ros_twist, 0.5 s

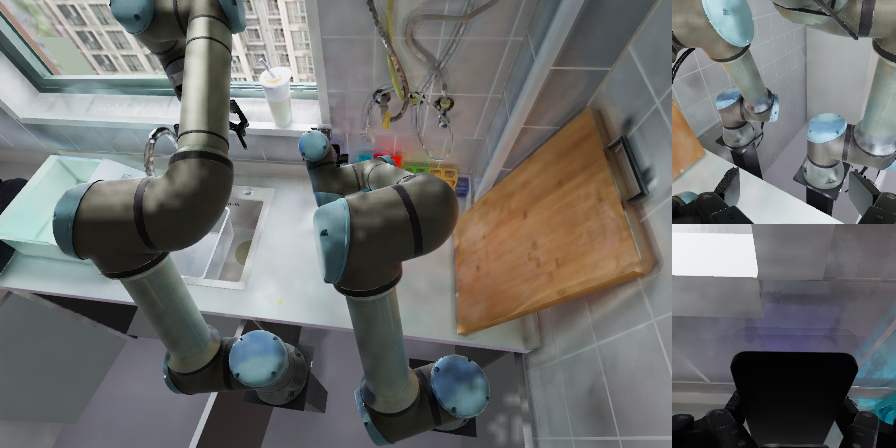R 653 160 118, 58 2 -81, 2 -100 -2, 73. L 356 313 445, -71 -50 -49, -53 84 -8, 87. Camera -118 -33 983, 52 13 -85, 14 -99 -7

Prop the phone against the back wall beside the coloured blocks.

right_twist: {linear: {x: 0.005, y: 0.003, z: -0.014}, angular: {x: -0.01, y: 0.01, z: -0.01}}
right_gripper: {position: 0.033}
left_twist: {linear: {x: 0.000, y: 0.000, z: 0.000}, angular: {x: 0.00, y: 0.00, z: 0.00}}
left_gripper: {position: 0.088}
